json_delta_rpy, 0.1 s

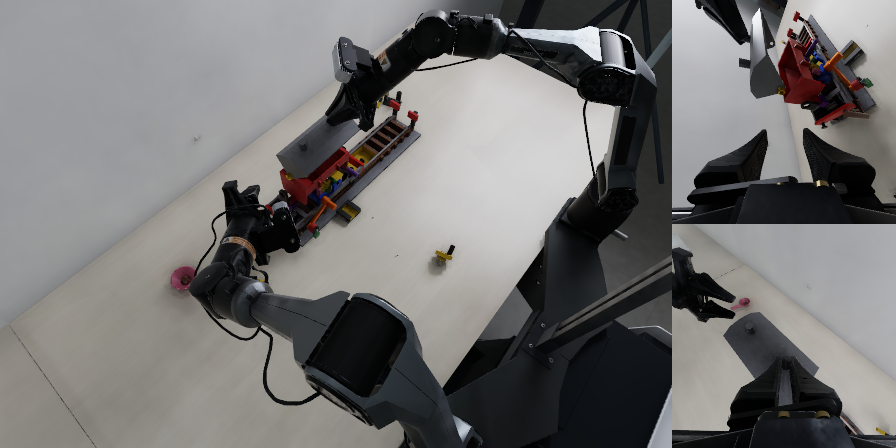R 477 -18 250, 49 49 -72, 70 -72 -2, 12. L 480 185 186, 54 -76 -37, -43 14 -89, 47. Camera 103 413 797, 34 -40 -85, -76 -65 0

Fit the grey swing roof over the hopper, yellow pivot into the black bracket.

{"right": {"position": {"x": 1.7, "y": -0.4, "z": -2.9}, "rotation": {"roll": -0.1, "pitch": -0.1, "yaw": -0.1}, "grip": 0.00}}
